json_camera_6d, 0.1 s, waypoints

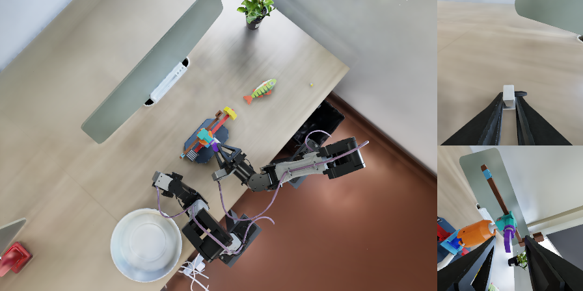R 0 12 933, -73 -68 7, 26 -37 -89, 45. L -254 137 1134, -77 -33 54, 44 -89 9, 17. Camera 1176, 0 -10 -100
{"right": {"position": [0.000, 0.012, 0.933], "rotation": [-0.631, 0.637, -0.443, 0.257, -0.368, -0.894], "gripper": 0.045}, "left": {"position": [-0.254, 0.137, 1.134], "rotation": [-0.454, -0.310, -0.835, 0.443, -0.892, 0.090], "gripper": 0.017}}

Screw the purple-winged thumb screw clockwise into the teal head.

{"right": {"position": [0.000, 0.012, 0.933], "rotation": [-0.657, 0.664, -0.357, 0.195, -0.307, -0.931], "gripper": 0.046}, "left": {"position": [-0.253, 0.137, 1.133], "rotation": [-0.453, -0.307, -0.837, 0.440, -0.893, 0.089], "gripper": 0.017}}
